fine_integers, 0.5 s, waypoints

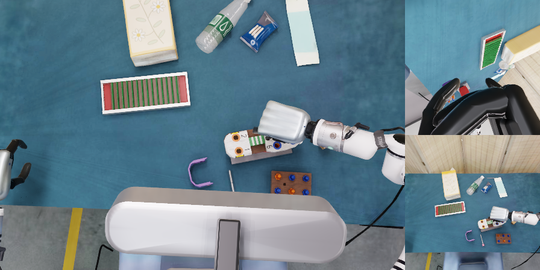R 399 -161 139, -34 15 -93, 31 95 4, 14, tips -20 105 107, -41 118 136, -43 79 92, -54 79 74, -68 84 61. L 321 420 187, 42 -61 -67, 88 10 46, 35, tips 32 92 120, 54 124 136, 49 78 87, 63 78 74, 72 83 55. Camera 209 1 1117, 19 1 -98, 3 -100 0
39922,-16080,13854,-4217,-27350,-1374,1370,-2005,10451,10742,-4132,11781,13591,-4270,7926,9241,-5426,7892,7415,-6841,8421,6139,32140,41952,18699,16945,15740,-1472,3472,3163,9238,12048,5350,12396,13597,4944,7803,8664,6327,7821,7390,7219,8349,5465

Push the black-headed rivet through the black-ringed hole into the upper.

39638,-16060,13182,-4168,-27946,-1029,0,-2014,10443,10762,-4131,11773,13588,-4270,7926,9240,-5424,7891,7412,-6840,8421,6139,32140,41949,18697,16964,15660,-1512,3877,3110,9342,11937,5345,12229,13554,4944,7803,8664,6316,7817,7375,7219,8349,5465
